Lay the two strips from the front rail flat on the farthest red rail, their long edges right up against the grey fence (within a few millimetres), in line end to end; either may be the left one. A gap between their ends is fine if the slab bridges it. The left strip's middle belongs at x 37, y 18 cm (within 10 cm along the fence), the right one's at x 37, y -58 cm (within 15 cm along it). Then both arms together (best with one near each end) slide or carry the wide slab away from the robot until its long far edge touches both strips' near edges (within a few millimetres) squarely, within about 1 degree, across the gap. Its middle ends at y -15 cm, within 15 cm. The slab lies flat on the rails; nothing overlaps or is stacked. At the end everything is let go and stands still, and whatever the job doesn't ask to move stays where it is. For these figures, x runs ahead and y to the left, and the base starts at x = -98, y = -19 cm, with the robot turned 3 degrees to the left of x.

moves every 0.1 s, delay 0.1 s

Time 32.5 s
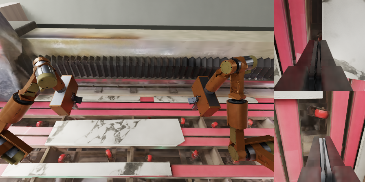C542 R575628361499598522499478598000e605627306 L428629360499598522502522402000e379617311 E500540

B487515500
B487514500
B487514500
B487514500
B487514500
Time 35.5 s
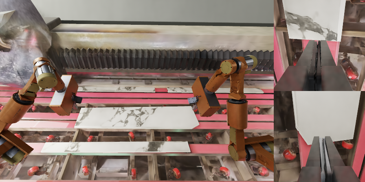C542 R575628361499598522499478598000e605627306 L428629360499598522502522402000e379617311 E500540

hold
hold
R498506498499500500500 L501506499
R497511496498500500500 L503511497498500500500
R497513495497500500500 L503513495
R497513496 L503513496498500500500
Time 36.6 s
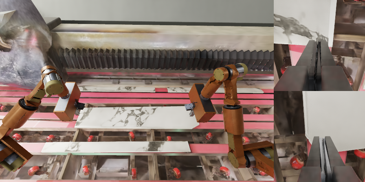C542 R574639357500599515499485599000e603632301 L429639357498599515503515401000e379621306 E500540

R497512496 L503512497498500500500
R497513496498500500500 L503513495
R497513495497500500500 L503513496498500500500
R497513495 L503513496497500500500
R497513495498500500500 L504513496497500500500
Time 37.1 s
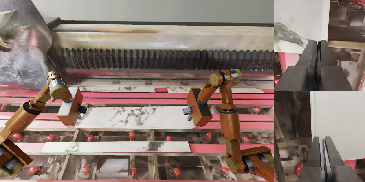C542 R572644355499599512499488599000e601634297 L430644355498599512503512401000e379623304 E500540

R497513495497500500500 L504513495
R498510496 L503511496498500500500
R498511496498501500500e493505493 L502511497
R497513496497501500500e492505492 L503512496498500500500
R496513495 L503513495497500500500
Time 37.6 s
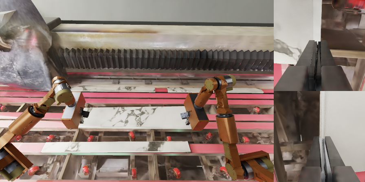C542 R571651353500600508499492600000e600637294 L432651353498600508504508400000e380626302 E500540

R497512496498500500500 L504513496
R498512496 L504512496498500500500
R498511496498500500500 L503511496
R498510496 L502510497498500500500
R498509497498500500500 L502509498
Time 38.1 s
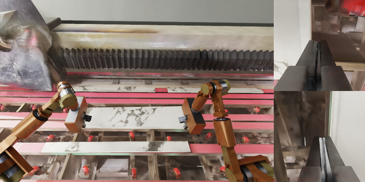C542 R569657351499600504499496600000e599639290 L433657351498600505504505400000e381628300 E500540

R499508498 L502508499
R499508499 L501508499
R500506500 L500506499
R500505500 L500505500
R500505500e494503495 L500505500
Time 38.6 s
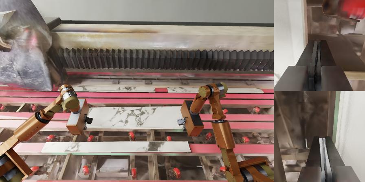C542 R569661350499600503499497600000e599640288 L434661350499600504504504400000e381629298 E500540

R500505500e494503494 L500506500
R500504499 L500504500
R500503500 L500503500
R500504501 L500503501
R500502501 L500502500
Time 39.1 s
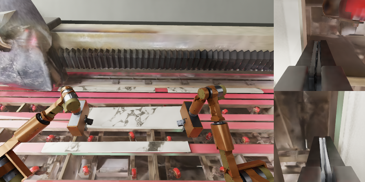C542 R569663350500600503499497600000e597641287 L434663350499600504504504400000e380630297 E500540

R500501501 L500501501
R500500503 L500501503
R500500503 L500500503
R500500503 L500500503
R500500503 L500500503
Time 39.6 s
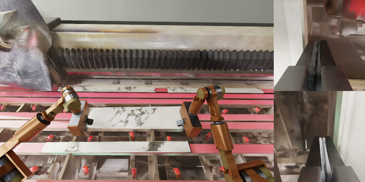C542 R569664351500600502499498600000e597641287 L434664351498600503504503400000e380630297 E500540

R500500503 L501500503
hold
R500499501 L500499502
R500499502e494500499 L500499503
R500499502e494500499 L501499502
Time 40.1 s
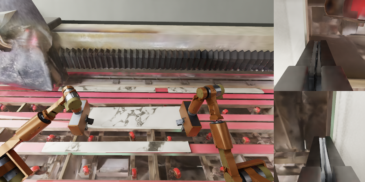C542 R568664352500600502499498600000e597640287 L434664352498600502502503400000e381629298 E500540

R500499502 L501499502
R500499503 L500499503
R500499503 L500499503
R500499503 L501499503
R500499503 L501499503
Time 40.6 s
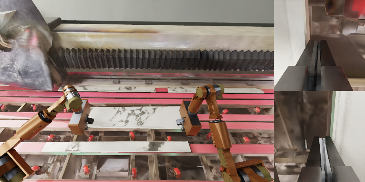C542 R569664352500600501499499600000e595640288 L434664352498600502502502400000e381629299 E500540

R500499503 L501499503
R500499502 L501499502
R500499502
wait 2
B502496503
B504492505
B507489507
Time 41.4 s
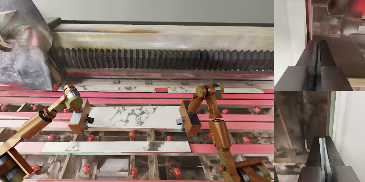C542 R568664352500600501499499600000e595640288 L434664353498600502502502400000e381629299 E500540

B508486507
B509485507
B510485507
B510485508
B510485508
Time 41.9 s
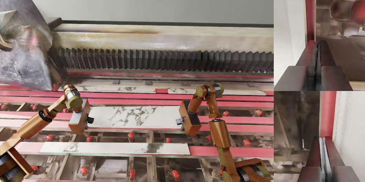C542 R568664352499600501499499600000e595640288 L434664353498600502503502400000e381629299 E500540

B510485508
B510484508
B512489504
B514495500
B517499497
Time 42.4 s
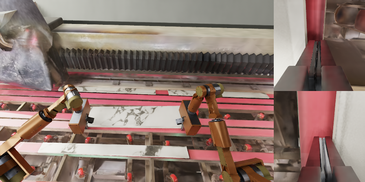C542 R568664353499600501499499600000e595640288 L434664353498600502503502400000e381629299 E500540

B518502495
B519503494
B519504494
B519505494
B519505494
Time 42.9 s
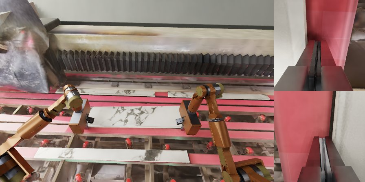C542 R568664353500600501499499600000e595640288 L434664353498600502502502400000e381629299 E500540

B519505494
B518505494
B518505494
B518505493
B519505493
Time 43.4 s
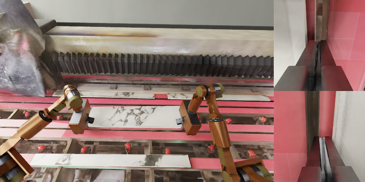C542 R568664353500600501499499600000e595640288 L435664353498600502502502400000e382629299 E500540

B519505494
B519505494
B519505494
B518505494
B518505493
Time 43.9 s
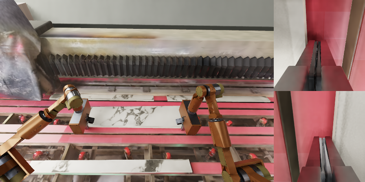C542 R568664353500600501499499600000e595640288 L435664353499600502502502400000e382629299 E500540

B518505493
B518505494
B519504494
B519504494
B519504494
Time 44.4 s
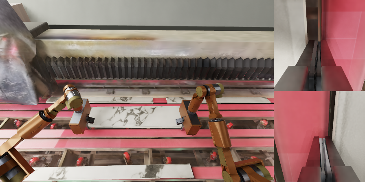C542 R568664353500600501499499600000e595640288 L435664353499600502502502400000e382629299 E500540

B514504495
B509503497
B505502498
hold
hold
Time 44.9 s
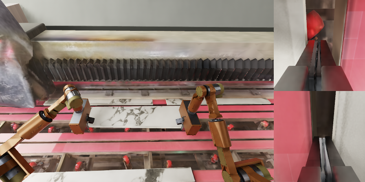C542 R568664353500600501499499600000e595640289 L435664353499600502502502400000e382629299 E500540

hold
R500500501 L500500501
R500500503 L500500503
R500500503 L500500503
R500499504 L500500503
R500499504 L500500504
R500500504 L500499504
R500500503 L500499503
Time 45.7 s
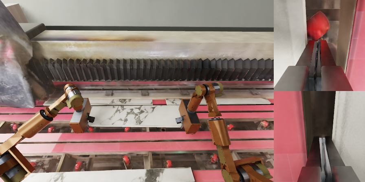C542 R568664354500600501499499600000e595639290 L435664355499600502502502400000e382628300 E500540

R500500503 L500500503
R500500503 L500500503
R500499503 L500500503
R500499503 L500500502
R500500503e494499500 L500499502
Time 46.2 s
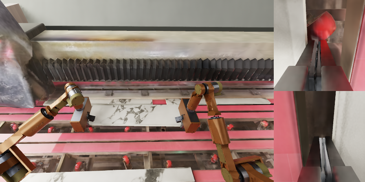C542 R568664356500600501499499600000e595638290 L435664356499600502502502400000e382627301 E500540

R500500503e494499499 L500500503
R499500503 L499500503
R500500502 L499500502
R500499502 L500500502
R500499503 L500499503
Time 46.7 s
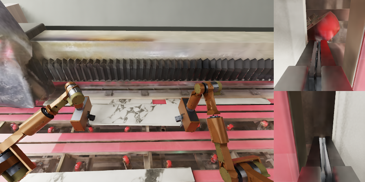C542 R568664357500600501499499600000e593638291 L435664357499600502502502400000e382627301 E500540

R500500504 L500499504
R500500504 L500500503
R500500503
R500500502
R500499502
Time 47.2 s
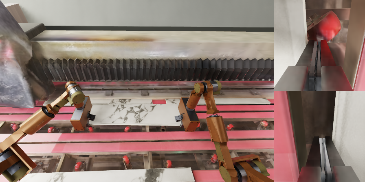C542 R568664357500600499499501600000e593638291 L435664357498600501501501400000e383627302 E500540

R500499502
R500500502
R499500502
R500500502
R500500503
R500500498 L500500497
R500500493 L500500493
R500492486 L500492486
R501483480 L500484479
R501482477501500500514 L501482477500501500514
R501483477502500500508 L500483477501501500508
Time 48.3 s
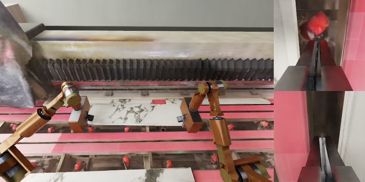C542 R569658353500600503499497600005e594639289 L435659353499600504503504400005e382628300 E500540

R501484477505500500525 L500484477505500500525
R500484476508500500526 L500484477508500500526
R500484475508500500534 L500484476508500500533
R501484476508500500525 L500485476508500501525
R501485476508500500531 L500485476508500501531
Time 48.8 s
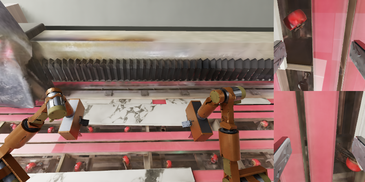C542 R569649340499599516498484599056e595643283 L435649341499599516504516401057e381631295 E500540

R501485476507500500524 L500485476508500500525
R500492486504500500506 L500492486504501500506
R500499496 L499499497
hold
hold
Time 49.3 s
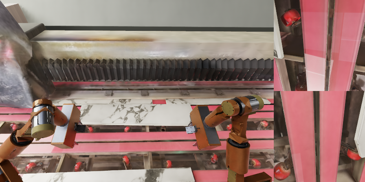C542 R570644333499597525498475597084e596645278 L435644333499597525504525403084e381633293 E500540

hold
hold
hold
hold
hold
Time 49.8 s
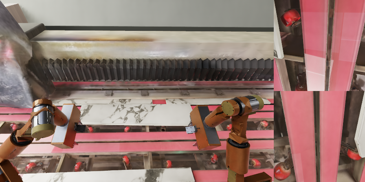C542 R570644333499597524498475597084e596645278 L435644333499597525504525403084e381634293 E500540

hold
hold
hold
hold
hold
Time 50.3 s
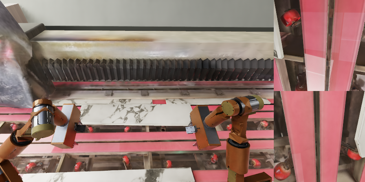C542 R570644333499597524498476597084e596645278 L435644333499597525504525403084e381634293 E500540

done
